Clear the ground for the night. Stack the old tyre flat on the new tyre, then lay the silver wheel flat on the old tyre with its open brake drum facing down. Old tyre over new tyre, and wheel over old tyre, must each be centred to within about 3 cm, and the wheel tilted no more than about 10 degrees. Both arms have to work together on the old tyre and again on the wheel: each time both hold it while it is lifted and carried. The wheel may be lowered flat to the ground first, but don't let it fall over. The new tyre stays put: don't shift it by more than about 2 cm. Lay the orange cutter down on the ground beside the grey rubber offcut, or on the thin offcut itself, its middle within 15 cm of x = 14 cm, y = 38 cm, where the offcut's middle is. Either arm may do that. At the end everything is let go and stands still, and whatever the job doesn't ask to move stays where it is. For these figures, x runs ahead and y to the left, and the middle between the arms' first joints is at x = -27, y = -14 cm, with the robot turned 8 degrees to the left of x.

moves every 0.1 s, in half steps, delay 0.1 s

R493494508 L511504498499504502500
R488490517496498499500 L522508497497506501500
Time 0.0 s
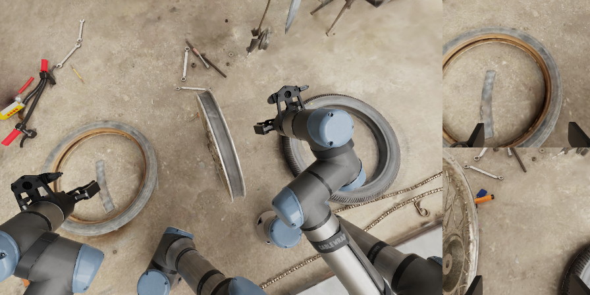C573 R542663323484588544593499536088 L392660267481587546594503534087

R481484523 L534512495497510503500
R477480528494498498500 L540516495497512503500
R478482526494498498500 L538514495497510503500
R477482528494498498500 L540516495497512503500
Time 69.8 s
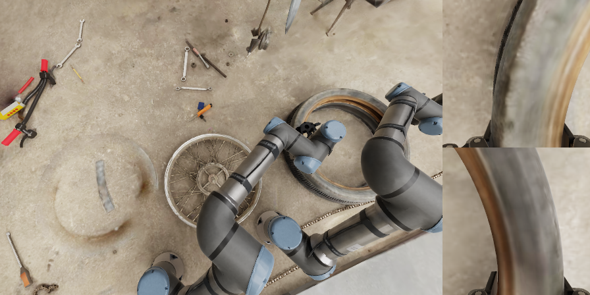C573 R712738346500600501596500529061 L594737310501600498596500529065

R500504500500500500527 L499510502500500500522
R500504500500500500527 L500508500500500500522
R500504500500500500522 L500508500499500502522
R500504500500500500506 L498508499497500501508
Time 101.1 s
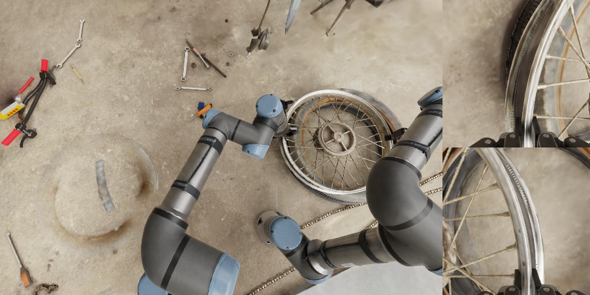C573 R681710323458590507591542499013 L570711323541591499591459500014

R543496505502504501490 L550490514
R545494505 L552492514
R545494505 L552492514
R545494505 L552492514503504499490
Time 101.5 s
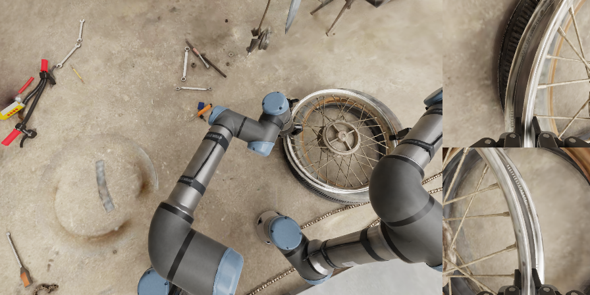C573 R687710323458590508591542498013 L576711325542591498591458499014

R545494505500504500490 L552492514
R534494506 L543490511
R534496506 L543492511
R537498505 L543494511
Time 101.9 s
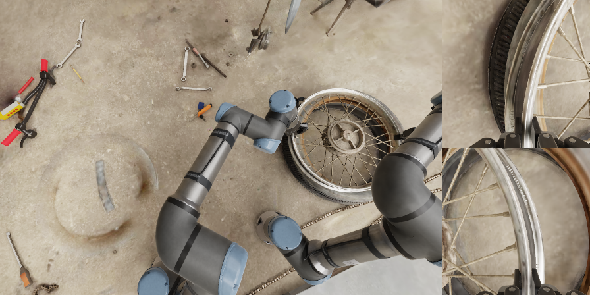C573 R692710323458590509590542497013 L580711326541591498591459498014

R538498505 L547496512501502498490
R543500505 L548496513
R543500505502502501490 L550496514501504498490
R545500505 L552496514
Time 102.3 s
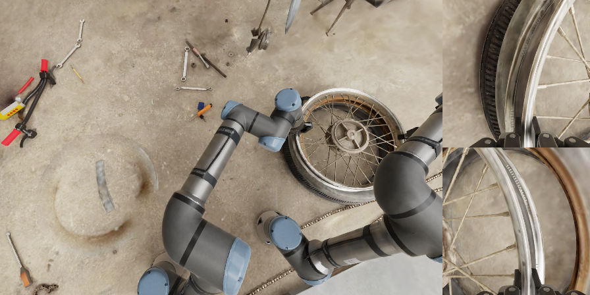C573 R697711324458590509590543496013 L586712328541591497591459497014

R538500505 L547496512
R538502505503504499490 L547500512
R538506505 L545504512
R538510505 L545508512503504499490
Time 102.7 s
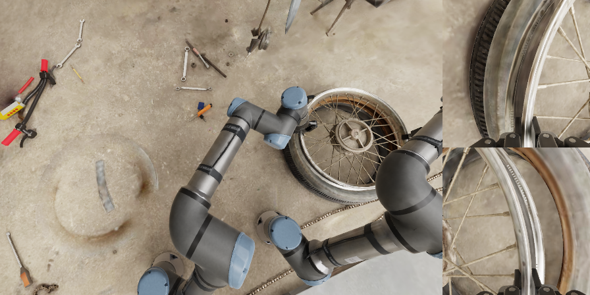C573 R702712324458590509590542496013 L591713330541591497591459497014

R532510505 L539506510
R528514506 L535510508
R524518504 L531514507
R518516504 L524514504
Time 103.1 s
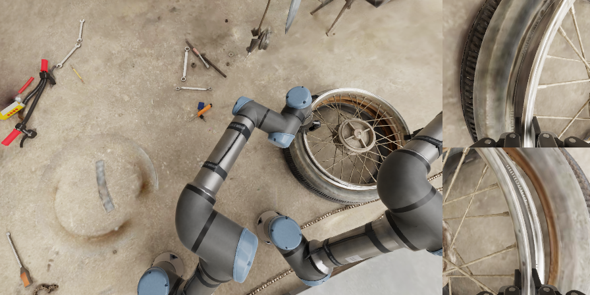C573 R706715324458590510590542495013 L595715331541591497591459495014

R511514504 L518510502
R508508503 L512506502
R505506504 L508504503
R503504503 L506502502
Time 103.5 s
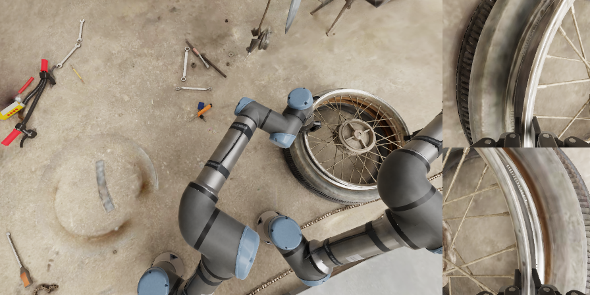C573 R707717324458590510590542495013 L596718331541591496591459495014

R503504503 L504502501
R502504501 L502502501
R502504501 L502504501
R500504500 L500506500
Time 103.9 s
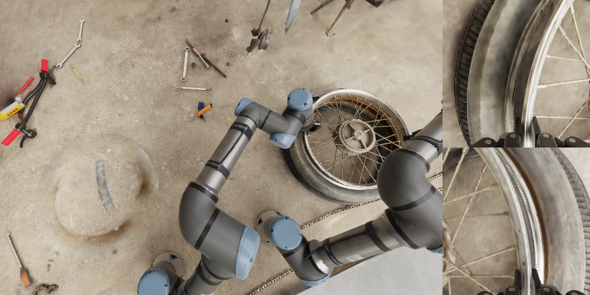C573 R708718325458590510590542495013 L597718331542591497591458495014

R501504503 L500506500
R501504503 L500506500
R500504500 L498508499
R500504500500500500537 L498508499500500500537
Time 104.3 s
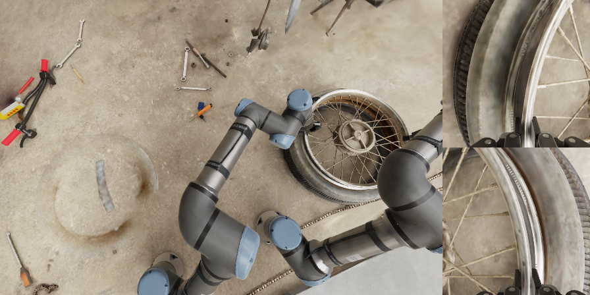C573 R708719325459590510591542495013 L597718331542591497591458494013

R500504500500500500537 L498508499498500499537
R500502500500500500537 L498508499498500499537
R500502500499500502537 L498508499497500501537
R500500500500500500526 L498506499499500502533
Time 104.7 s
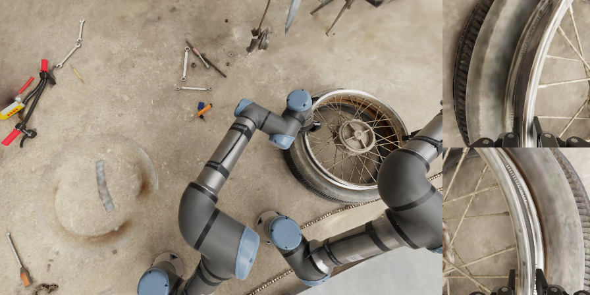C573 R708719325459590510591542495040 L597719331542591497590458495033

R500500500499500502510 L498502499500500500516
hold
hold
hold
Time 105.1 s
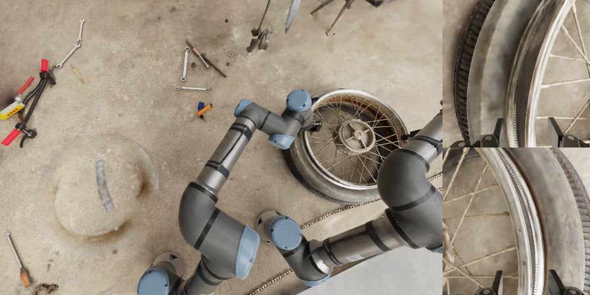C573 R708719325458590510590542495050 L597719331542591497591458495050

hold
hold
L499496502
hold
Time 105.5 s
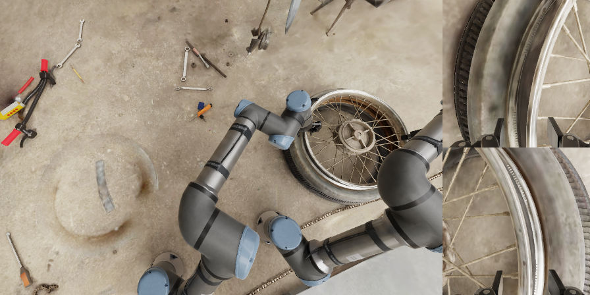C573 R708719325458590510590543495050 L597719331542591497590458495050

hold
R500488500 L500486500
R498476499 L502476501
R498474499 L502474501
R498466499 L502466501
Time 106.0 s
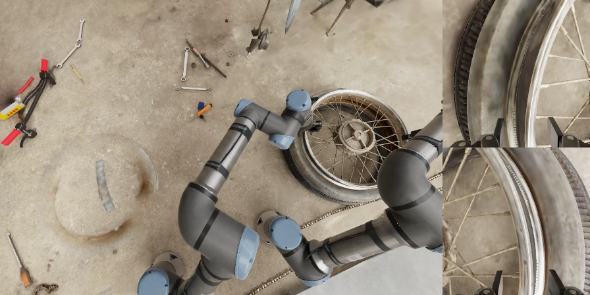C573 R708718325458590510590543495050 L597718331542591497590458495050

R497460501 L503462499
R497454501 L503456499
R497450501 L503452499
R497448501 L503450499
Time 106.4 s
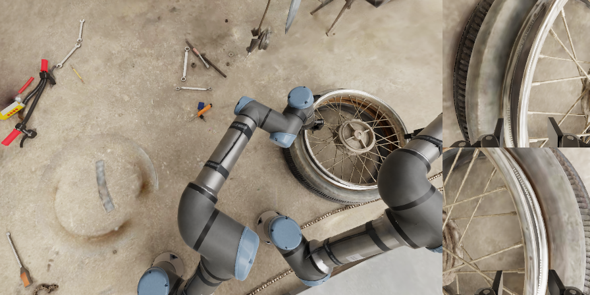C573 R708713325458590510590543495050 L597713331542591497590458495050

R497446501 L503450499
R497446501 L503450499
R497446501 L503450497
R497456501 L503458497
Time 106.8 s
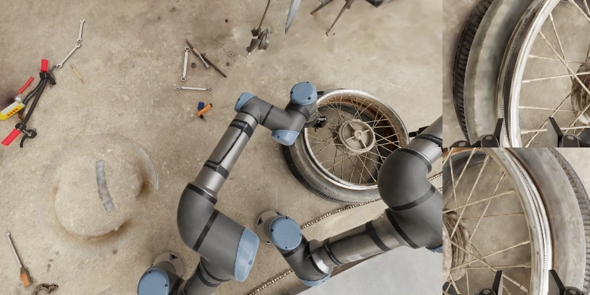C573 R708707325458590510590543495050 L597707331542591497590458495050

R497468501 L503470497
R497482501 L503482499
R497490501 L503490499
R499496502 L501496498
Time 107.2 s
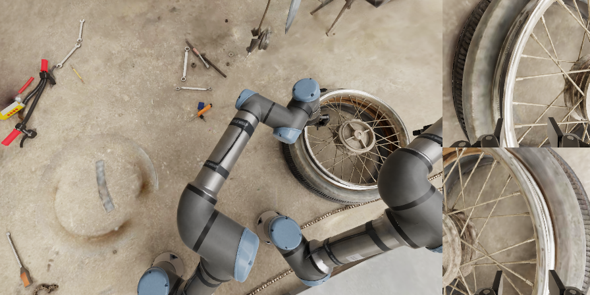C573 R707704325458590510590543495050 L597704331542591497590458495050

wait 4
L497504503
L484510515503504503500
L462518535506508506500
L433532561512514508500
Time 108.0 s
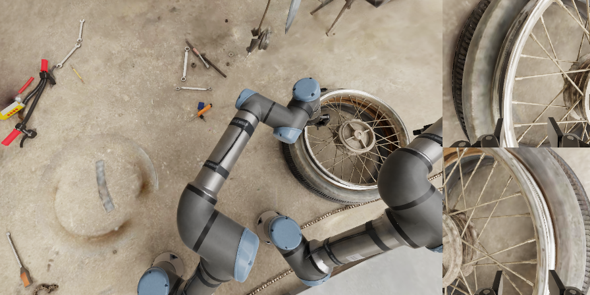C573 R707703325458590510590543495050 L596704332542591497591458494050

L402544584515520512500
L373560605518526515500
L344572620520532520500
L317580632522538523500
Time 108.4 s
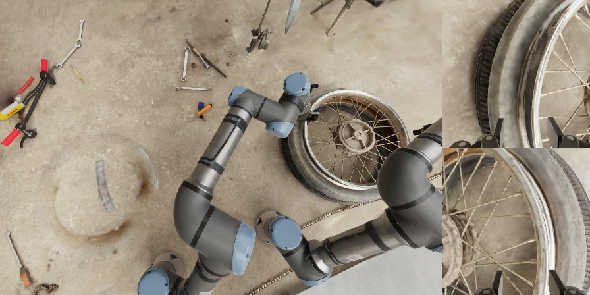C573 R707703325458590510590543495050 L584708342537593500591463483050

L293586638521542525500
L334570606516534521500
L320572605515536522500
L303576604513538524500
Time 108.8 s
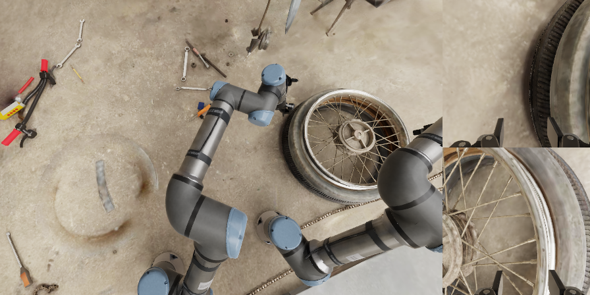C573 R707703325458590510590543495050 L565716356530595503591473467050

L276582609514544526500
L317568585509536522500
L303570582506540524500
L292572576506542524500
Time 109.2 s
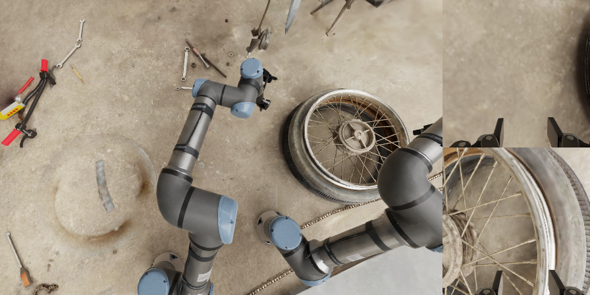C573 R707703325458590510590543495050 L539725369520598505585485450050

L273576576504546525500
L261578569501548526500
L313562552500538519500
L319558543498536518500
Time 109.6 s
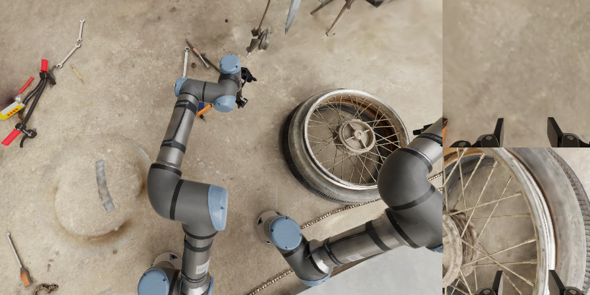C573 R707703325458590510590543495050 L516732377512599504577493437050

L328554534496534518500
L330552528496534518500
L341550522496532516500
L364542517495526513500
